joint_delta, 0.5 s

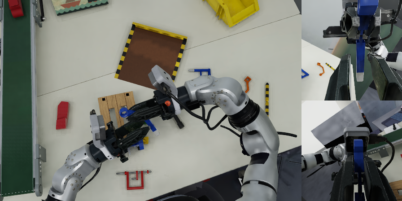R joints -63 -46 19 6 86 58 40, 291 8 260, 1 100 -7, 86 -4 -50, 10. L joints -42 50 -32 -10 -93 20 -38, 270 -14 224, 14 -95 27, -85 2 52, 23. Camera 78 37 947, 32 -11 -94, -33 -94 0

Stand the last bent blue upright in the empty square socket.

R500500500500500500500490 L477470486501501502532499
